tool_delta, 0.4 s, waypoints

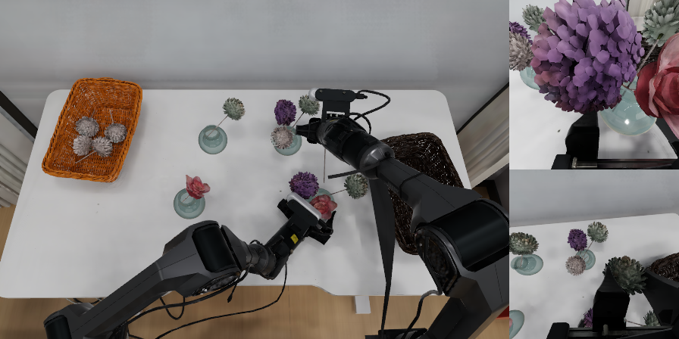R 171 722 444, 6 81 58, 100 0 -9, 39. L 172 877 319, 62 31 72, 75 1 -66, 80. Camera 907, 1 90 43, 100 -1 0

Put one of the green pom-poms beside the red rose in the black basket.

R533569522494485505489 L500500500500500500489
